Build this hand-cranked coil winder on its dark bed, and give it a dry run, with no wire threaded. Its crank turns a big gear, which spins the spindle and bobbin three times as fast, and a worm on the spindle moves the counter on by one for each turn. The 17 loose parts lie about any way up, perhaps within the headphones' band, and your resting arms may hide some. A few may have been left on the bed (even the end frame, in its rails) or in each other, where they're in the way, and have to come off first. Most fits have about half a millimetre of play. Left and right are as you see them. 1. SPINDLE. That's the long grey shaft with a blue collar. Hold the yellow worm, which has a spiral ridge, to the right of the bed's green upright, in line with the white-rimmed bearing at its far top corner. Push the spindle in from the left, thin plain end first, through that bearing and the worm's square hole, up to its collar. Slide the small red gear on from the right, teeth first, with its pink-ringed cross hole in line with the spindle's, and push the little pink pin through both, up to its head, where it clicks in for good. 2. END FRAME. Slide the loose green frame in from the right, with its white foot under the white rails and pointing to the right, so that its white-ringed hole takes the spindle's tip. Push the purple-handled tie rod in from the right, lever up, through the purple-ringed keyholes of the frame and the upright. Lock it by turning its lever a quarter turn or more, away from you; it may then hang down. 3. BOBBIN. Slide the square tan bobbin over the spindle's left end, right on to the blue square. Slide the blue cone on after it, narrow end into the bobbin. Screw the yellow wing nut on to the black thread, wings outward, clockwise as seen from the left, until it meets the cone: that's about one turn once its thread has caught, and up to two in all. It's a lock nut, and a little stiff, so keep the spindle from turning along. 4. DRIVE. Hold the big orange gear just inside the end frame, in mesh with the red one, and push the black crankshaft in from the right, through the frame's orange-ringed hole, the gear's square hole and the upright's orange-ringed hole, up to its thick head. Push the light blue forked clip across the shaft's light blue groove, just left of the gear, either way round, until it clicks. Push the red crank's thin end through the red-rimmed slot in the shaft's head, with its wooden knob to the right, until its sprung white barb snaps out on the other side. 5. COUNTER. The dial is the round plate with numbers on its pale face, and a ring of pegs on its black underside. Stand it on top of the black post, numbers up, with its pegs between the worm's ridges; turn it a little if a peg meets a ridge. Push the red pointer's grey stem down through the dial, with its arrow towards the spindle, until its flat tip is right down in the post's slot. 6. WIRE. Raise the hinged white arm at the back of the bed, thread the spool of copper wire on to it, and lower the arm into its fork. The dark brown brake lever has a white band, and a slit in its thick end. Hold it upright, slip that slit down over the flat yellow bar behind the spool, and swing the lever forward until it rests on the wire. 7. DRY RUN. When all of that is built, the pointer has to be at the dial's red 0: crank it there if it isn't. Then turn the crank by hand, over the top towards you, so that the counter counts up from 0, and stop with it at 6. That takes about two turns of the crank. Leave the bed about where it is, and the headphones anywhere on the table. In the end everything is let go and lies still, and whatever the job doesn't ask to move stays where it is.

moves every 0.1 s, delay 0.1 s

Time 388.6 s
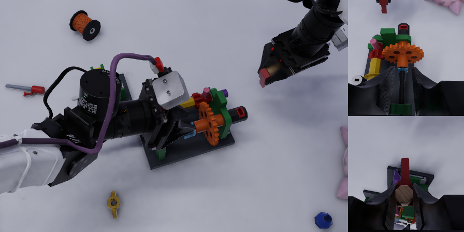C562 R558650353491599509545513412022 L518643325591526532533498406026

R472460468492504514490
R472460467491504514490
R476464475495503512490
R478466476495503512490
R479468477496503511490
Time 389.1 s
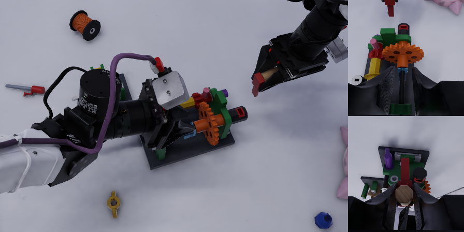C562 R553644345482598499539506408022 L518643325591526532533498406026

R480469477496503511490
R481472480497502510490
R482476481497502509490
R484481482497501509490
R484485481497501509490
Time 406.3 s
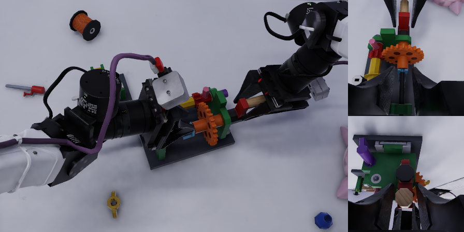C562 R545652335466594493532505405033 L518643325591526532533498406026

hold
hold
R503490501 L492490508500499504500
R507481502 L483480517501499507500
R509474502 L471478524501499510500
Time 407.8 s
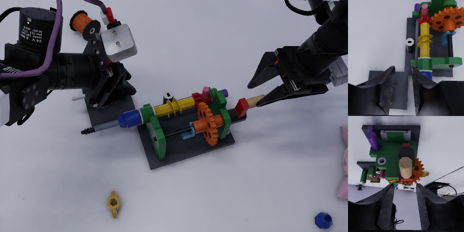C562 R549640336467594493530504405033 L489639342582545536537507407026

R503492502 L472518501495505504500
R502493502 L472519498494506503500
R502495501 L465519499494506503500
L471515500495505502500
L472517497495505501500
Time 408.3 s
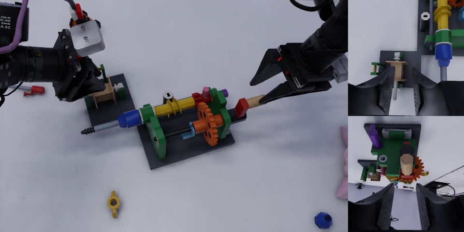C562 R550638336467594494531505405033 L474643346579550536537507408026

L474519495494507499500
L480516495495506498500
L478520496495505498500
L482521493495505497500
L489519493495505497500
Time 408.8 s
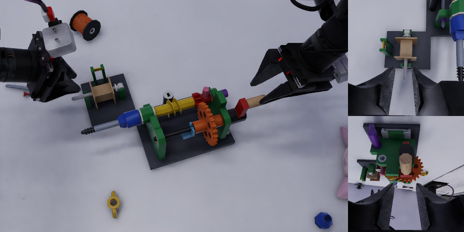C562 R550638336467594494532505405033 L463648347578552534537506407026

L491522493495504497500
L495521493496504496500
L497520492496504496500
L498519491495504496500
L499519490495503496500
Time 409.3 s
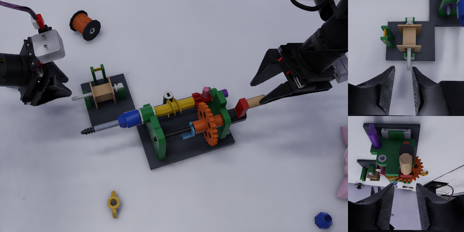C562 R550638336467594494532505405033 L458653347579552533536505407026

L500518490495503496500
L500519489495503496500
L500519491495503496500
L500519491496503496500
L500518491496503496500
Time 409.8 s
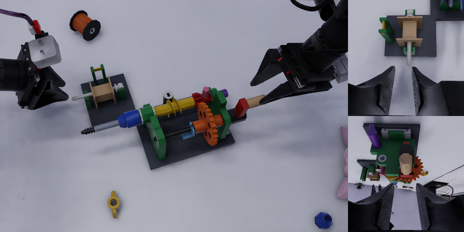C562 R550638336467594494532505405033 L456656347579552533535505407026

L501515491496503496500
L503513491496503496500
L504511491496503496500
L505510491495503496500
L505510491495502496500
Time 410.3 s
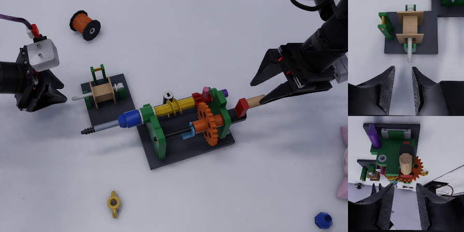C562 R550638336467594494532505405033 L455658347579552533535505407026

L505510491495502496500
L504509491495502496500
L503506494496501497500
L501502496
L501500497
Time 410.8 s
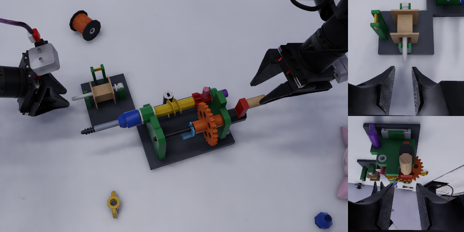C562 R550638336467594494532505405033 L456660345581551529534501406026

L500500497
L500500498
hold
hold
hold
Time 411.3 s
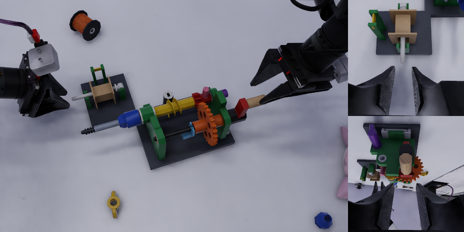C562 R550638336467594494532505405033 L456660345582550529533499406026

hold
L504503502
L507505504
L510507505
L510506507
L511508507
L511508507
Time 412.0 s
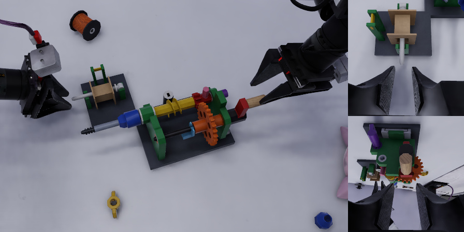C562 R550638336467594494532505405033 L457661345582550529534499406026

L511508508
L510508509
L508507508
L506506507
L503505506
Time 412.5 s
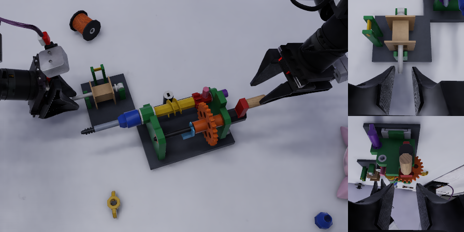C562 R550638336467594494532505405033 L460663345583549528533498406026

L502505506
L502505505
L502505505
L502504504
L501503503
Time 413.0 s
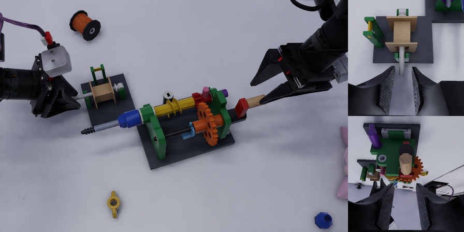C562 R550638336467594494532505405033 L461663346582550529534499406026

L499501502
hold
hold
hold
hold
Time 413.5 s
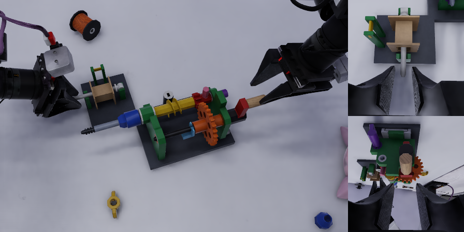C562 R550638336467594494532505405033 L461664347581551529534500406026

L500500500500501499474
L500500500500501499474
L500500500501501499484
L500499500501500499493
L500499500500501499493
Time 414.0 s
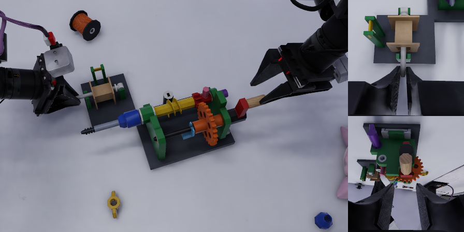C562 R550638336467594494532505405033 L461664347581551529534500406008

L501499500500501499493
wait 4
L502488500499501504493
L504476500497501509493
L507465502495500513493
L511456504495499516493
L517451506497499517493
L524447508499500517493
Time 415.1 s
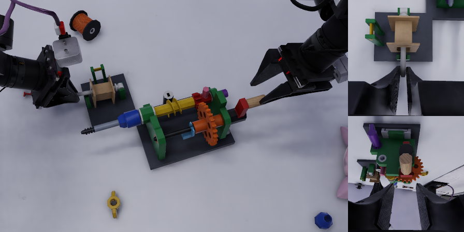C562 R550638336467594494532505405033 L461661347574563524534495406008

L532445511501500515493
L539445514501501513493
L542453515501501510493
L539466514501501508493
L534475512501501505493
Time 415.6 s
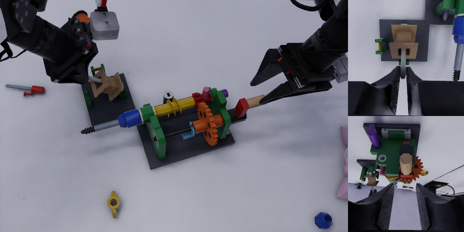C562 R550638336467594494532505405033 L468648350555581518535497406008

L529479511503501500493
L531481511504501499493
L532482512505502497493
L533482513505502497493
L532483512506502495493
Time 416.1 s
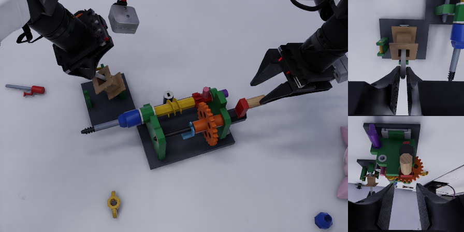C562 R550638336467594494532505405033 L471645351545588514536497407008

L533484512507502494493
L534484513507503494493
L537484514506503495493
L538485514506503495493
L536486513507503493493
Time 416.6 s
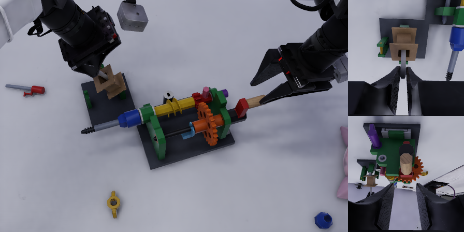C562 R550638336467594494532505405033 L473644351540591513537497407008

L534487513508503491493
L532488512508504490493
L532488512508504490493
L532488512508504490493
L532488512508504490493
L532488512508504490493
L532488512508504490493
L526490510506503492493
L521492508505503494493
L518493507504502495493
L517494506504502495493
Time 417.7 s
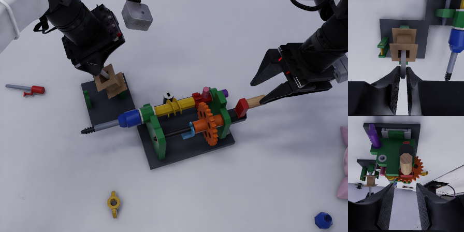C562 R550638336467594494532505405033 L474644351538592512537497407008

L515495505504502495493
L512496504503501496493
L510497503503501497493
L507498502502501498493
L505499501501500498493
L505499501
L505499501501500499519
L505499501501500499519
L505499501501500499517
L503497501
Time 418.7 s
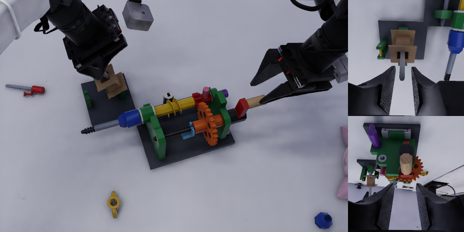C562 R550638336467594494532505405033 L474644351539591511536496407025

L502496502
L501496502
L500496501
L498496501
L497496501
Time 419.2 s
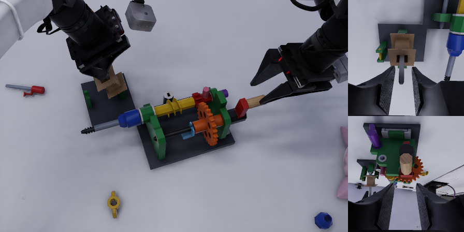C562 R550638336467594494532505405033 L476645352540591512535496407026

L497497500
L497497500
L497497500
L498497499
L499497499
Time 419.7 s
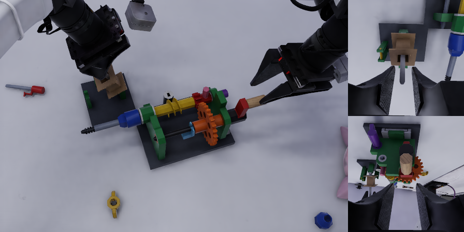C562 R550638336467594494532505405033 L475645352539591512536497407026

L499497499
L499496499
L500496500
L500496500
L500497500
